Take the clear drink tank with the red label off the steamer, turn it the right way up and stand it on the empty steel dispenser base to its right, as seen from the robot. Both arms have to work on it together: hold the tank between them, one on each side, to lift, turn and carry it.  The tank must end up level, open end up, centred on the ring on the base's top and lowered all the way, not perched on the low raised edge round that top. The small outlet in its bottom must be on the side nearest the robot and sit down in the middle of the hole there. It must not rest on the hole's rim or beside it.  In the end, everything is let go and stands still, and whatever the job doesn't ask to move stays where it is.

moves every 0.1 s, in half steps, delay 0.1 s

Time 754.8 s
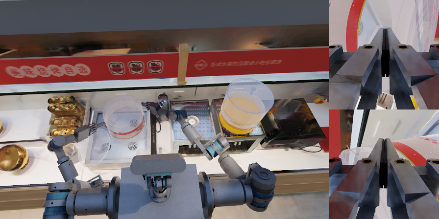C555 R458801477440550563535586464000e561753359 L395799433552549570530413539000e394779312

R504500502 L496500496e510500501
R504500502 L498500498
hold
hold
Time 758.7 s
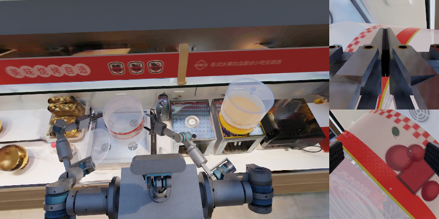C555 R463818450436545562484572432092e571775333 L384816461551552569534415540000e380765334

R493506492498504504500 L505504510
R492504494498504504500 L505504510
R492504494496502504500 L505504510
R494504494 L504504508
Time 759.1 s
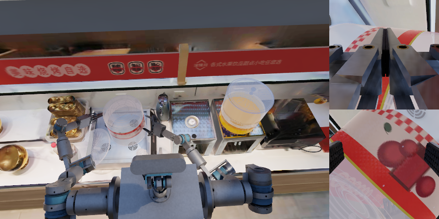C555 R462819448436544563480569431092e570776331 L385817464551552569534415540000e380764336

R494504494498502504500e508502502 L504502506
R496504496e508502504 L506502506
R496504496500500502500 L504504506
R496502496 L504502506
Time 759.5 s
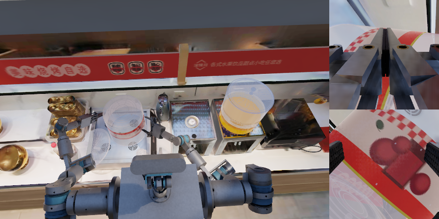C555 R461820446435544563478567430092e570776330 L386818465551552569534415540000e380763337

R496502498498502502500 L502502506
R496502498 L502502504
R496502496 L504500504
R498502498498500502500 L502500504
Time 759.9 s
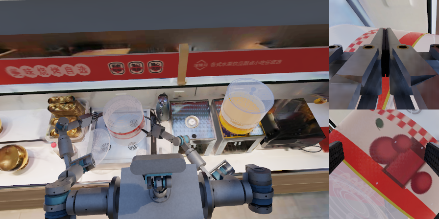C555 R460820446435543563476567429092e569776330 L386818466551552569534415539000e380762338

R498502498 L502502504
R498502498498502502500 L502502504
R498502498 L502502504
R496502496500500502500e510500507 L502502504
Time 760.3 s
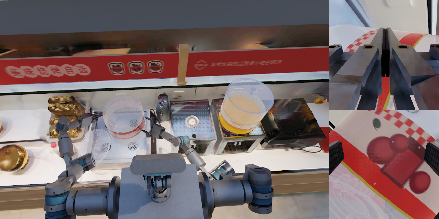C555 R460821446435543563475565429092e569776330 L387819467551552569534415540000e380762338

R496502496e511500509 L502502504
R498502498500502502500 L504500504
R498500500 L502500504
R498502498 L502502502
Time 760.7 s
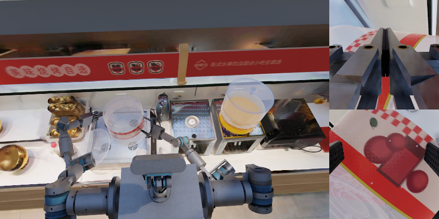C555 R459821445435543563473565429092e570776330 L387819468551552569534415539000e380761339

hold
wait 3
R494500500 L504500498
R490500501 L508500496
R490498501 L510500497500502502500
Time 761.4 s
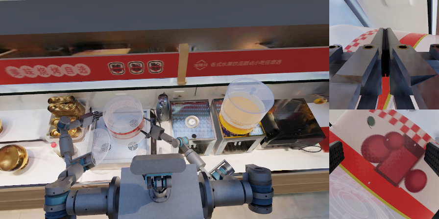C555 R458822445435543563473564428092e569776330 L388819468551552569534415539000e381761339

R492498502 L510500497
R494500502 L506500498
L504502496
R498500502 L506500496
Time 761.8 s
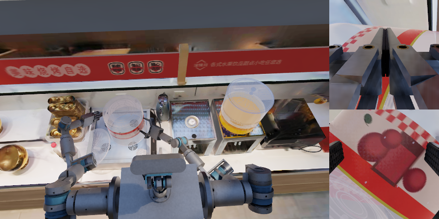C555 R457822445435543563473564428092e568775330 L389819468550552569536415539000e382762338

R498498502 L508500496
R498498500 L508502496
R496500500 L508502496
Re507498512 L508500498
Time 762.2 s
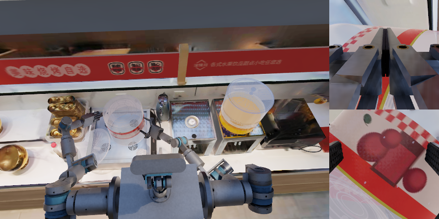C555 R457822446436543563472564428094e568775331 L389819467549553569536415539000e383763338

Re509498513 L508500498
L508500496
R498500500 L510500497
R498500500 L510500497
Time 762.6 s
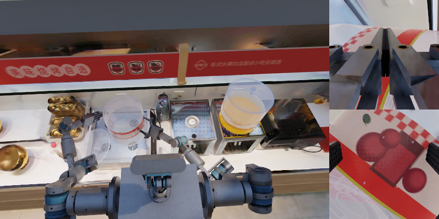C555 R457822446436543563472564428095e569775332 L389819467549553569536415539000e383764337

R496500500 L510500497
L512500497
R498498500 L512498497
R498498500 L514500497
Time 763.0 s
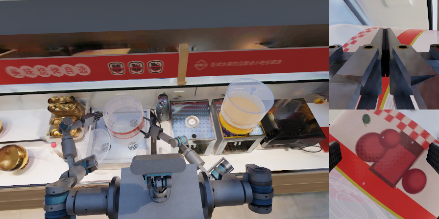C555 R457822446436543564472564429096e569775332 L389818467548553570537415539000e384764337

L512500497
Re505498510 L510500497
Re506498508 L512500497
L510500497
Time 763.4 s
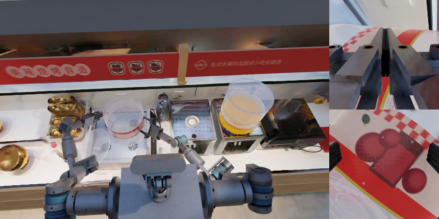C555 R457822446436543564471564428096e569775333 L389818467548553570536415539000e384765336

L510500497
L510500497
L510500497
L512500499
L512500497
L510500497
R498500500500502502500 L508500498
R498500500502506504500 L506500498
L508500498
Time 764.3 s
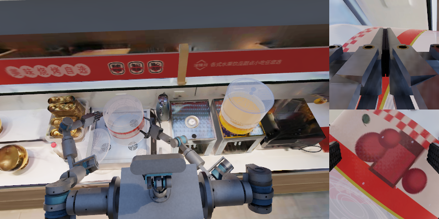C555 R457822446436542565470564429096e569775332 L389818467548553570536415539000e384765336

L510500499
L510500497
L508500496
L508500496
L510500497
L508500496
L508500496
R498492500 L508494496
R498486500 L508488496
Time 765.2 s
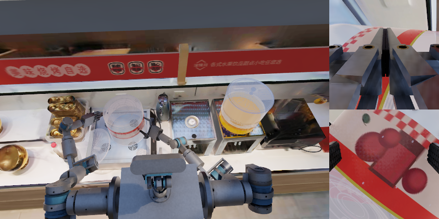C555 R457822446437542566469564430096e568775331 L389818467548553570536415539000e384764337

R500478500 L508480498502502496500
R498468500 L508472498
R498456500 L510460499502504496500
R500448500 L510452499504504496500
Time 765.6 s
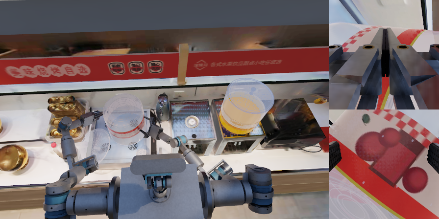C555 R457818446437543565469563429096e567775329 L390814467550551570535414538000e384765336

R504440500 L512446497504504494500
R506436500502498500500e509500509 L516444497502504492500
R510432501502496498500e517498519 L520444497500504492500
R514428501502494496500 L524444495500504492500
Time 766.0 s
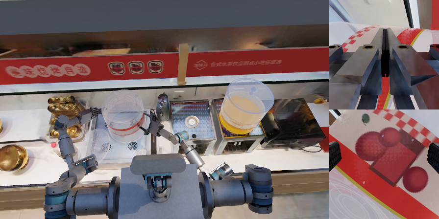C555 R459806446437543565470563429096e568775329 L391802467553548570532412535000e384764337

R518430501504494496500 L528448494503504490500
R518434501504496496500 L530452494501504490500
R518446501504496496500 L530460496501504490500
R516452501504496498500 L528468496500504492500
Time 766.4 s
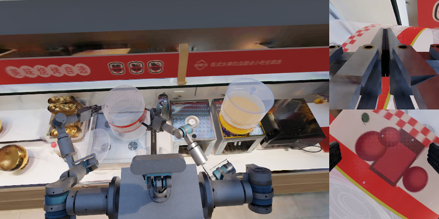C555 R463792446436544563474566429096e570775333 L395792466556544570527410534000e385764338

R508474500 L520484495500504494500
R498490500e509498511 L512496497
R496494498e509498511 L508496496
R498494500 L508496498
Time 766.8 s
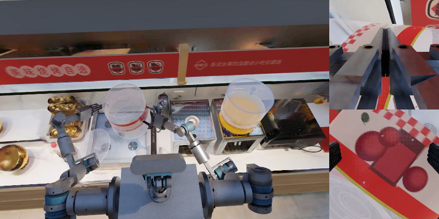C555 R465788446436544563476566429096e572774335 L397789466558542570525409534000e385764338

R496494500 L508498498
R496494500 L508498496
R498494500 L510498497
R498494500 L510496499
R502484496504496498500 L514492495500502496500
R506474492506494496500 L521488489498502494500
R508472493508494496500 L523488489498504492500
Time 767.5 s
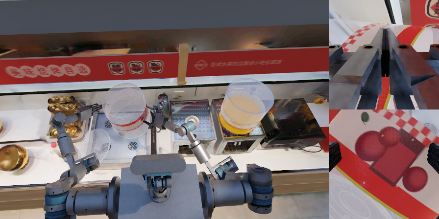C555 R465786446435544563477568430096e574774336 L398789465559541569524409534000e386764338

R508472493508494496500 L523488489500504492500
R510472493508494496500 L523484489500502492500
R510472493508494496500 L523488489498504492500
R508474493508496496500 L523488489498504492500
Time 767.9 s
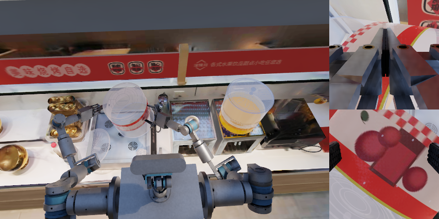C555 R468781445434542562482572433096e578774337 L401787463561539569520408534000e387765337

R509476491510494495500 L523488487498504492500
R511476487510492495500 L525492483498504492500
R511474487512492495500 L525492483499504490500
R511476487512492495500 L525492483499504490500
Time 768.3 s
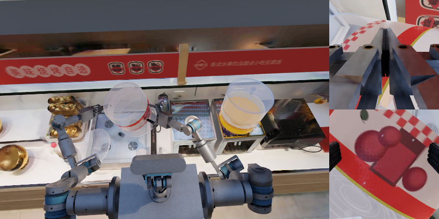C555 R471776442433540562488577438096e582774338 L404785461564536567516408535000e388765337

R509480489510492495500 L525492483500502492500
R511480489512490495500 L525492483500502492500
R511476485514488495500 L527492482498504492500
R511478485514490493500 L527492482498506492500
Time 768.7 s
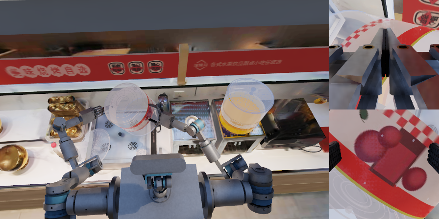C555 R473772440430538561496583444096e588774339 L407785458567533567511407535000e390767335

R511480485514490493500 L527492482498504492500
R513480485514488495500 L527490482498504492500
R515480485514488493500 L529492482498504492500
R515480485514488493500 L529492482498504492500
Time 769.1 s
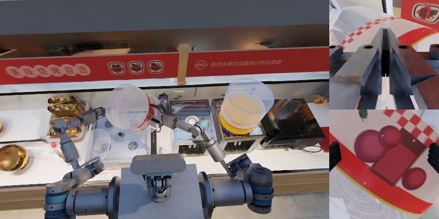C555 R476767437427535559505588453096e595774341 L411784455569531565507407536000e392768333

R511486489512488495500 L525492483498504492500
R513486489512488495500 L525490483500504494500
R515484485514486495500 L531488484500504494500
R517484485516486495500 L531490482498506492500
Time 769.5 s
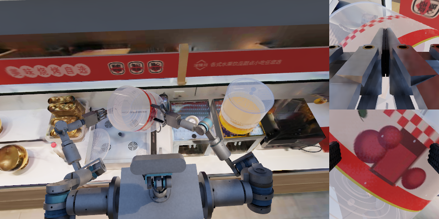C555 R479764434423533555513592463096e603772343 L415783452571528564504407537000e395770332

R510490493510490497500 L523492487500504494500
R512492493510490497500 L525490489500504496500
R519486489516486495500 L531486488500504496500
R521486489516484495500 L533486486502504496500
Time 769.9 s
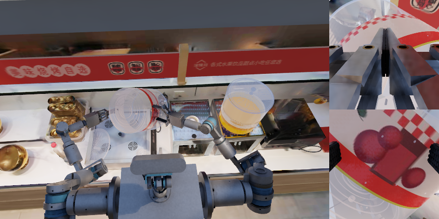C555 R482761432419530551519595475096e611769344 L419781450573526563501407537000e397771331

R521488489516484495500 L535486486502506496500
R523488491516484493500 L535486488502506496500
R523488491514484493500 L533484488502506496500
R523488491514484493507 L533486488500504496500e501508488
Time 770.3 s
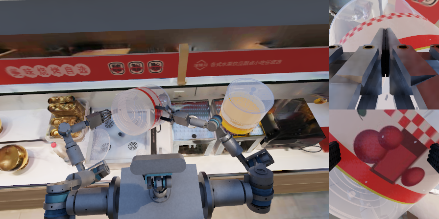C555 R487759430415528544527596490097e619765345 L424779448575524562501407536000e400772330

R523488491514484493500 L535486490502504496500e501508486
R523488491514484493500 L537486486502506496500
R523488491517486491500 L535486488502504496500
R525488491517486491500e512490503 L535486490
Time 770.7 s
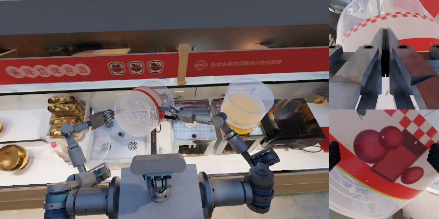C555 R492756428412529536533594505097e625762347 L430777446576522561499406535000e401773327

R523490491515484491500 L533486490500506498500e499506490
R523492491515484491500 L535486490500506496500e493506490
R524490493517484489500 L535488490
R522490493515486491500 L533488490502504498500
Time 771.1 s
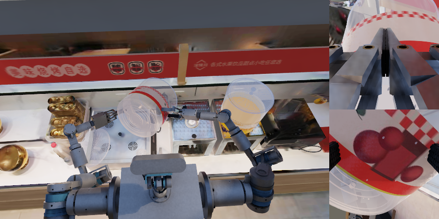C555 R498755426410532529539590520097e628759349 L435775445577521560499406534000e402774326

R524492493517486491500 L533488490
R524494493517486489500 L535488492502504496500e497506488
R522492495517488489500 L535488492e489508485
R524492497517488487500 L535490492
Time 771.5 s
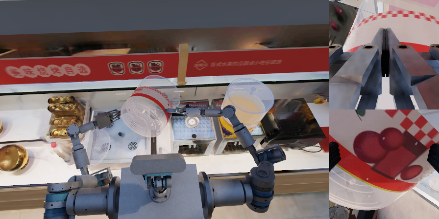C555 R503753425410536524543583535097e630755351 L441774444578520559498406533000e404775324

R526494498517486487500e493492512 L535490492
R524494497517486489500e489498509 L535490492500504498500
R522496497515488489500 L534492494e489504491
R526498498517488487500 L534492496e485506489
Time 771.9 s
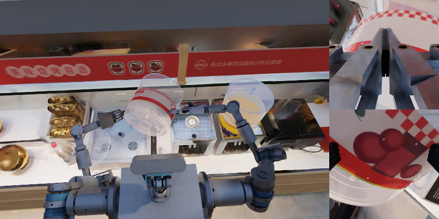C555 R509752424411542519546574549097e630753353 L446773444579519559499406533000e405776322

R526494500517486489500 L534492494
R526496500517486489500e489496509 L534492496
R526498500517488489500e488500507 L534494498
R524498499517488489500 L534494498e486504493
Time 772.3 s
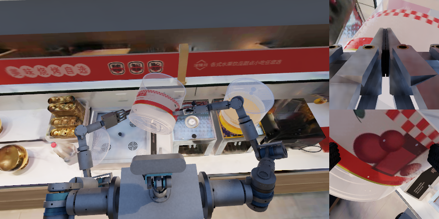C555 R515752424414549516547563562097e630750356 L453772444579519558499406533000e405777321

R514498501510492493500 L524494497e473504490
R514498501512492495500 L524496495502504498500
R522500499517490491500e492504502 L530494498
R526500502517490489500e488504503 L532494500500502500500
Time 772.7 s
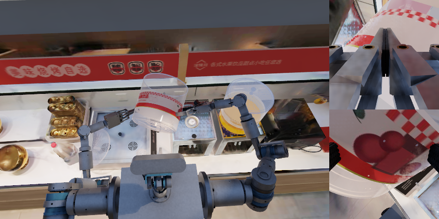C555 R520753424417553515547553571097e631748357 L457772444579519558499405532000e402777319

R514500501512492495500 L524494499e484502499
R514502501512494495500 L524494499502502500500e478502499
R522502501517492491500 L528494500502502502500
R526502502519490491500 L532494500
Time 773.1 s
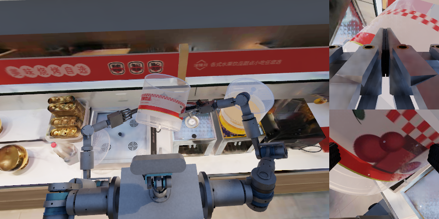C555 R525753424419557516546543578097e630749357 L461772445579520558500405532000e401777319

R518500501514492495500e490510497 L526494500500502500500
R516502501514494493500e486514497 L524492501502504502500e484498507
R520504501517492491500 L530490502e479498509
R524504501519492491500 L530492502500502502500
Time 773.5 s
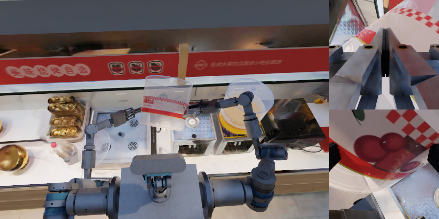C555 R530754425422560519544531584097e630749356 L466772446579521557503405531000e401777320

R518502501516494495500 L526494502
R518504501514494495500 L528492502502502502500
R522506503517494491500e499510490 L530492504502502504500e491496509
R524506503519494491500e499512488 L532490504e485496511
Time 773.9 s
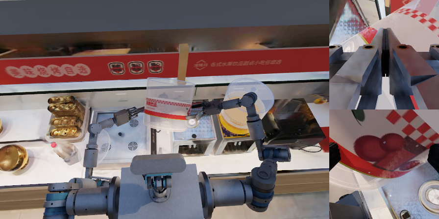C555 R535755426425562523542519589097e633749354 L471771447579523557505405531000e402777322

R518504501516496493500 L526492502502502502500
R520504501516496493500 L528492502502502504500
R522506501518496493500 L530492504
R524506503519496491500 L532492504502504502500e493492516
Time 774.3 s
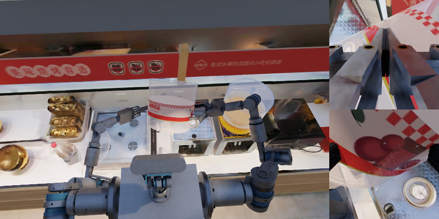C555 R540757426428563528541505591097e635750351 L476771448578525557509405530000e401776324

R522506503517496491500e505508484 L530492504502504504500e487492517
R522506503516496493500e505512482 L528492504
R522508501516498493500 L530492504502502502500
R522508501517498491500 L532492506502502504500
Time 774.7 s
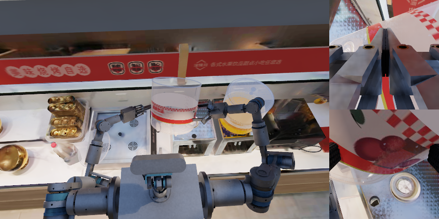C555 R546759427432564535539492592097e638752347 L481770450578527556512405528000e400774327

R524506503517498491500 L534492506e495490520
R514502503510498495500 L524492501500502502500e483492515
R512504501510498497500 L522496501
R518506503514500495500 L530496506502502502500
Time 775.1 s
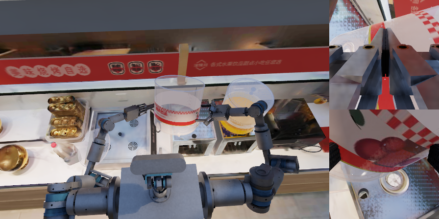C555 R551760428435564541538481590097e641752342 L485770452578529556515405528000e400773330

R524508503514500493500 L534494506502502502500
R524508503513500491500 L534492506502502502500e499488520
R520506503512500493500 L532492506500502502500e491488521
R518508503512500495500 L528496506502502504500
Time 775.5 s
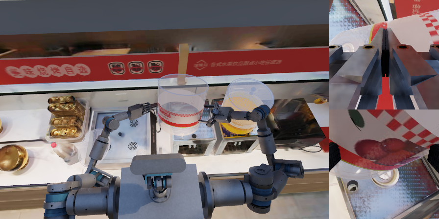C555 R556762429440564547538471588097e645753337 L491770454577531556518405527000e401771333

R520510505512502493500 L530498508
R520510505512502493500 L532498508502502502500
R518508505512502493500 L531498510502500504500
R520510505510502493500 L531498510502500504500e497486520
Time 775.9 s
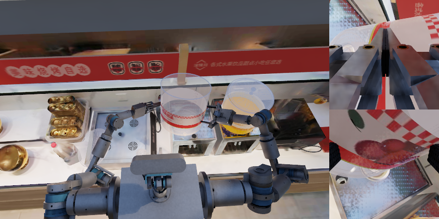C555 R561765430444563554539462584097e649753331 L496771456576533556522406526000e403769336

R516508505510502495500 L528496506e487486521
R514510503510502495500 L526498508502502502500
R516512505510502495500 L529502510502500504500
R518512507510504495500 L531500510504500504500
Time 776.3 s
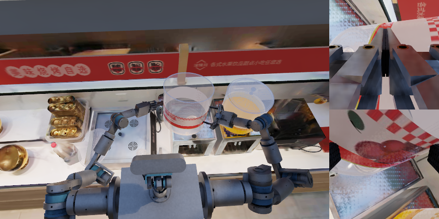C555 R566768431449562560540455580097e651753325 L500772459575535557525406525000e403767340

R516512505510504495500 L529500510e501486518
R516512505508502494500 L529500510502500502500e495484520
R516512505508502494500 L529502510502500504500
R510508505508502496500 L524498507
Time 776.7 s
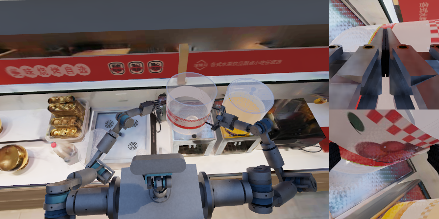C555 R570771433454560565541449576097e654753319 L505774462573537558528407523000e405764343

R510510505508502496500 L524500507502500502500
R512514505508502496500 L528506508
R514518505506502496500 L528508508502500502500e497484518
R514516505506502496500 L526506508502498504500e493482522
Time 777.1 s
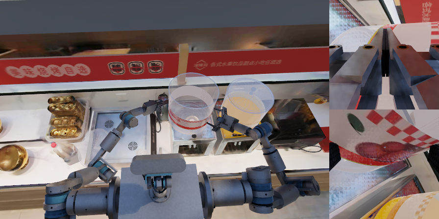C555 R574774434457558570542444572097e655753314 L509776464572538559530407523000e408762345

R510514505506502496500 L524504507
R508514504506502496500e495510482 L524504505502500502500
R508512502506502496500e495510482 L522502505
R506510502506500496500 L520502503500500502500e499484518
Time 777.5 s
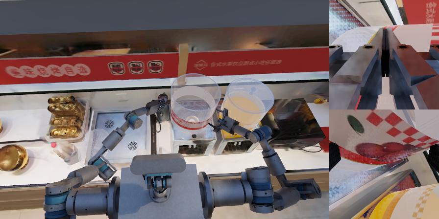C555 R577778435461556573542441568097e655754310 L513779466570540560533408522000e408760348

R504508502504500498500 L520502503e495482520
R502504502 L514498503
R500504502504498498500 L512498499
R500506502 L512502499500500500500
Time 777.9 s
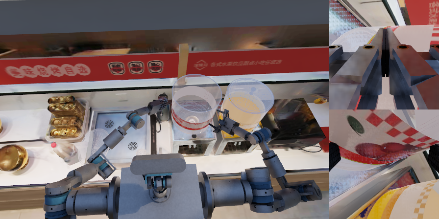C555 R579780436462555574543439567097e655754307 L515780467569541560535409522000e408757350

R500508500 L512502499e495488512
R498506500 L512500499e489486513
R498504500502500498500 L510500501
R498504500 L512500499500500500500
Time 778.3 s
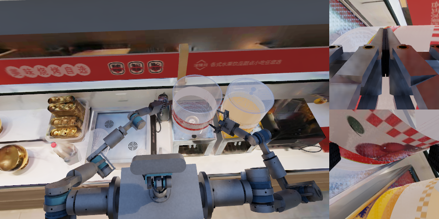C555 R580782436463555575543438566097e655754306 L516782468568542560535409523000e407756352

R498504502 L510500499
R498502502 L510498499e491488511
R496500500 L510498497e489488511
R496500500 L508496498
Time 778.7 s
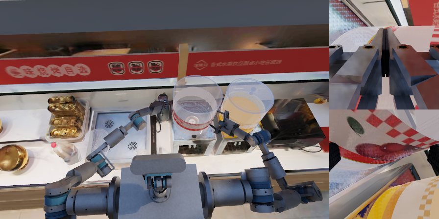C555 R581784436464555575543438566097e655755305 L517783468568542560536410523000e407755353

R496500500504498498500 L510496499
R498500500 L510496499
R498502500 L510496497500502500500
R496502500 L510496497
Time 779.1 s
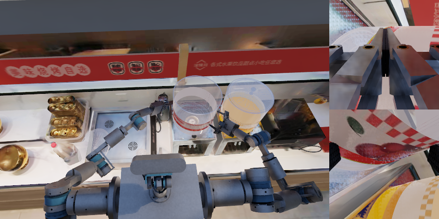C555 R581785436464554576543437565097e655755304 L517784468567543560536410523000e406755353

R496500500 L510496499
R498500502 L510496499
R498502502e492508494 L510496499
Re492510494 L510496497500500500500
